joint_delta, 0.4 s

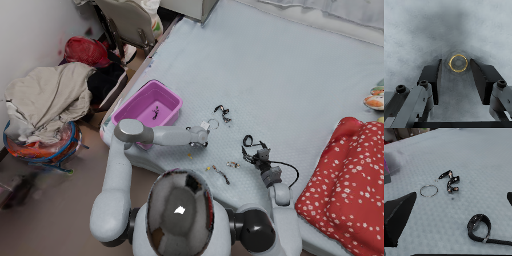R joints -105 60 53 117 31 -6 -21, 408 -334 222, 91 27 -31, 28 -96 0, 98. L joints -12 -86 86 -73 -127 27 -43, 480 -93 15, 22 -13 -97, -50 -87 0, 35. Camera -29 -13 1337, 42 -2 -91, 1 -100 2

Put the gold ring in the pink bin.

L504497502505503500504496
